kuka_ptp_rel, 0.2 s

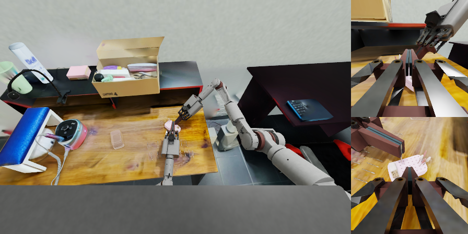R joints 148 -98 -84 -23 33 98 -112, 584 -13 43, -31 63 -71, 90 44 1, 0. L joints -77 -100 148 -72 113 58 -106, 548 4 77, 100 -7 -5, -7 -100 0, 1. Torso joints 625. Base. Head 0 55. Camera 114 -3 765, 58 -1 -82, 0 -100 1

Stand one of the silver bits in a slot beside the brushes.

L: PTP_REL {A1 -0.19, A2 -0.20, A3 0.00, A4 0.85, A5 0.27, A6 0.25, A7 -0.53}
L: GRIP(0.0)
